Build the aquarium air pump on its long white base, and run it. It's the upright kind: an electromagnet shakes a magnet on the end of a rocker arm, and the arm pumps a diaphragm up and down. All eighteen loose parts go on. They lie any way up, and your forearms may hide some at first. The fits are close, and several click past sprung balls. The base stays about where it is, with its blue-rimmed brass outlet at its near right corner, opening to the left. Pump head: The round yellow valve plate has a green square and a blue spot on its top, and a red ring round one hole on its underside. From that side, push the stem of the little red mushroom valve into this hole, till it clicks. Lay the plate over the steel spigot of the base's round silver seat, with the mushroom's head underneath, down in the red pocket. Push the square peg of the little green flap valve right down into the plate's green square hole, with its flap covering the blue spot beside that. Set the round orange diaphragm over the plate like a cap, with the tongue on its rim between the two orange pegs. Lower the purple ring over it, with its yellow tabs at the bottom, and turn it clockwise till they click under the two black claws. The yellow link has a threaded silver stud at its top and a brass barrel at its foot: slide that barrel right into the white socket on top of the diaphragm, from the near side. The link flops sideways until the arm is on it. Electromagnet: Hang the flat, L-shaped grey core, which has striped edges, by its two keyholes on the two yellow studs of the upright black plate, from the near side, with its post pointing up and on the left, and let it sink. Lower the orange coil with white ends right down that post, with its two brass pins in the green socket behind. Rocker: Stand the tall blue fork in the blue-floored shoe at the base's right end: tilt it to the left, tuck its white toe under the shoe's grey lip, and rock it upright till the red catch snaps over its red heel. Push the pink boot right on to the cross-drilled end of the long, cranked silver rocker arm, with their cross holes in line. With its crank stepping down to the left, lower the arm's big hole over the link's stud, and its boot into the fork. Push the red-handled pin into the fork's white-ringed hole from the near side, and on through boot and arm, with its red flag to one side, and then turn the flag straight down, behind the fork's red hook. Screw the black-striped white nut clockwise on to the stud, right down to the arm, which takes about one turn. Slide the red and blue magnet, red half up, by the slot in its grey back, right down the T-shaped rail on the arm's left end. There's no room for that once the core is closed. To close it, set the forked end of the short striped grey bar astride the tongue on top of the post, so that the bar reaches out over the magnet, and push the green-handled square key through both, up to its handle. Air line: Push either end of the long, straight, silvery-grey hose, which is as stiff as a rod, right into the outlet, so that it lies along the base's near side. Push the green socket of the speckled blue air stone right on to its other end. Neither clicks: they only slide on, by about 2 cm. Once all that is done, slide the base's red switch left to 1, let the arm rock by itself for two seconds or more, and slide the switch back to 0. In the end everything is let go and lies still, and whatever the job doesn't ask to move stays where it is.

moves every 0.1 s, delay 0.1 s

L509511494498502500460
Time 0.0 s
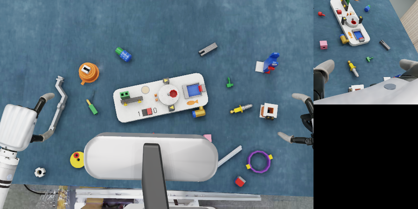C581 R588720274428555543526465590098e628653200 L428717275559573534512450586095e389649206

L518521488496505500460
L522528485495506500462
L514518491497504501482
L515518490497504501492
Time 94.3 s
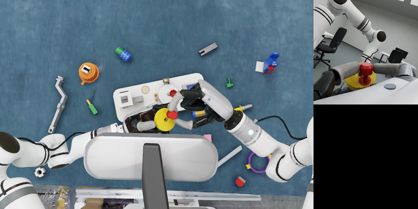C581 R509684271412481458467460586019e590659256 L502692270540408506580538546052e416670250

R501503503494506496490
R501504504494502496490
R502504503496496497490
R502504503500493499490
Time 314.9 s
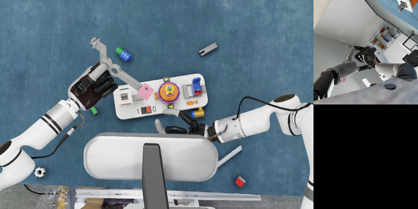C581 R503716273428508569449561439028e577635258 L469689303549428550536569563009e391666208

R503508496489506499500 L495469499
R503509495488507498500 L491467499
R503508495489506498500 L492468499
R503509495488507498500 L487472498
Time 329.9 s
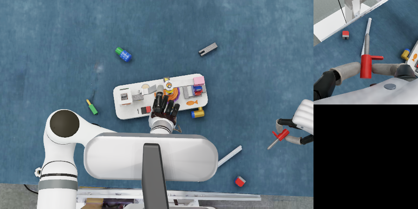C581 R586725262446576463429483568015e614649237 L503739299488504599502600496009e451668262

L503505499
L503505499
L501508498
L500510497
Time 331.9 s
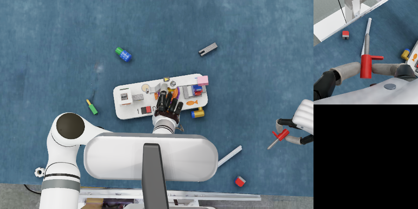C581 R586725262446576463429483568015e614649237 L506743302490500600504600501009e452672261

L496501494497499502495
L493501490495498502495
L493497492495498502495
L497493495497499501495
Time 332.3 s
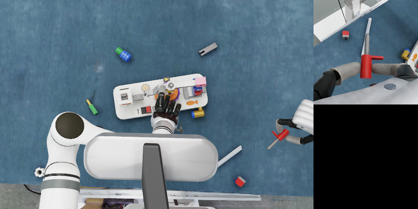C581 R586725262446576463429483568015e614649237 L504743300488503599502600497009e452671261

L500488498
L500486499
L500485500
L500484500
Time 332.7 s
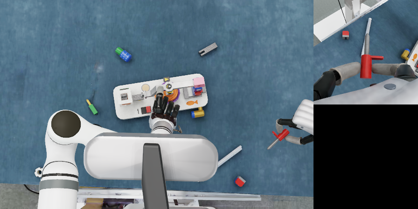C581 R586725262446576463429483568015e614649237 L502738299487505599501600495009e451668262

L502490500
L502495500
L502498499
L502499500
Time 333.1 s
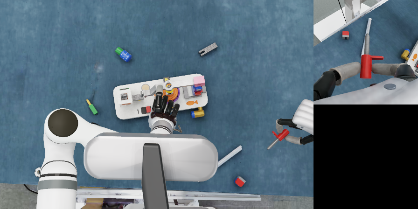C581 R586725262446576463429483568015e614649237 L502736299487505599501600495009e451666262

L502499500
L502499500
L502499500
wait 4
L500502500499501504495
L500504500498501507495
L499505500499499505495
L499506500
L499507500
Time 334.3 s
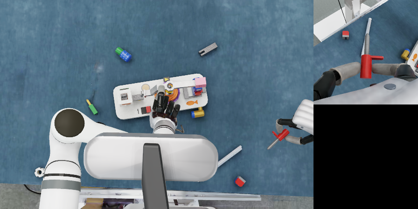C581 R586725262446576463429483568015e614649237 L503737299488505599495600494009e454666263

L498508500
L499508500
L498508500
L499506500
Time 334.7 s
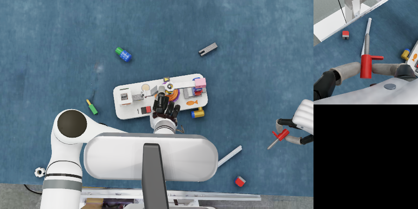C581 R586725262446576463429483568015e614649237 L503739299488505599495600495009e455668262

L500505500
L500506500
L500508499
L499511497
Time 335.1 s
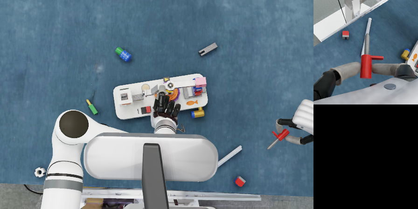C581 R586725262446576463429483568015e614649237 L504740300488504599495600496009e455669262

L498513495
L497517493497500501495
L496519492496499501495
L495519491495499501495
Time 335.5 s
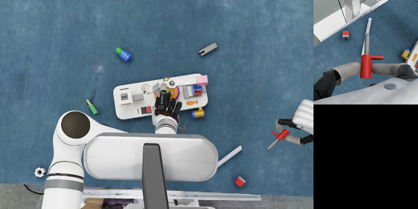C581 R586725262446576463429483568015e614649237 L505740302489501599496600499009e456670262

L494522490495499501495
L494525489495499501495
L494526489495499501495
L493527489494499502495
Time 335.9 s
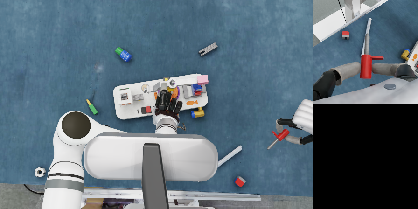C581 R586725262446576463429483568015e614649237 L505741302489500599497600500009e456670261

L493528488494499502495
L493528488494499502495
L493528488494498501495
L493527488494498501495
L493526488494499502495
